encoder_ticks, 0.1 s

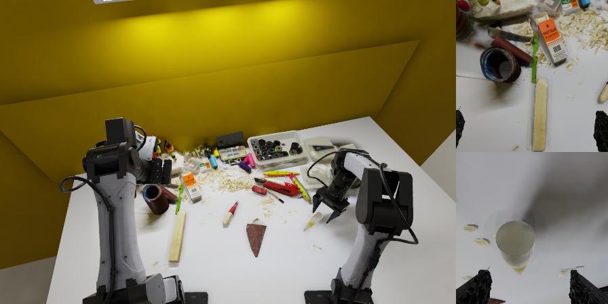R joints -11 113 78 -78 -14 37, 269 -257 46, -33 30 -89, -77 -63 7, 58. L joints 12 76 99 -83 6 11, 275 295 307, 49 0 -87, -1 -100 0, 94. Camera -126 62 855, 66 2 -75, -1 -100 -3
1928,3331,2941,1157,1891,2475,58,2190,2914,3173,1099,2121,2176,94

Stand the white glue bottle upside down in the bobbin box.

1932,3291,2880,1248,1880,2519,58,2190,2914,3173,1099,2121,2176,94
